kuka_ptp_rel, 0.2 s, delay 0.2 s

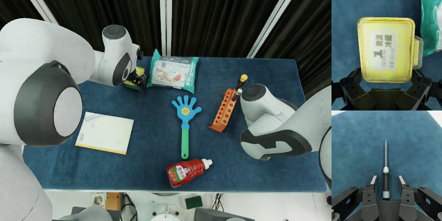R joints -12 16 2 -149 -54 143 109, 352 -375 22, -21 -46 -87, -92 40 1, 36. L joints 2 29 -7 -124 7 152 -43, 559 193 33, 0 0 -100, -22 -98 0, 85. Camera 118 8 866, 37 3 -93, 8 -100 0

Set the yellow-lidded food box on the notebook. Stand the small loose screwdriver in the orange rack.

R: PTP_REL {A1 0.40, A2 0.06, A3 -0.32, A4 0.06, A5 0.12, A6 0.06, A7 -0.05}
R: GRIP(36.4)
